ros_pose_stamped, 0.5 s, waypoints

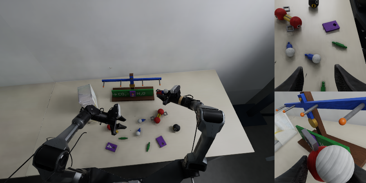R 434 -206 161, 60 76 -24, 70 -65 -31, 45. L 241 45 183, -6 -71 -70, -99 -3 11, 43. Camera -87 -25 983, 56 -3 -83, -9 -100 -3
right_pose: {position: {x: 0.4343, y: -0.2059, z: 0.1606}, orientation: {x: -0.756, y: -0.224, z: -0.502, w: 0.355}}
right_gripper: {position: 0.0450}
left_pose: {position: {x: 0.2406, y: 0.0454, z: 0.1829}, orientation: {x: 0.675, y: -0.627, z: 0.241, w: 0.305}}
left_gripper: {position: 0.0431}

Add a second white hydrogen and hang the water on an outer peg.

right_pose: {position: {x: 0.4453, y: -0.2170, z: 0.1626}, orientation: {x: -0.754, y: -0.214, z: -0.507, w: 0.359}}
right_gripper: {position: 0.0000}
left_pose: {position: {x: 0.2408, y: 0.0448, z: 0.1825}, orientation: {x: 0.676, y: -0.627, z: 0.243, w: 0.302}}
left_gripper: {position: 0.0438}
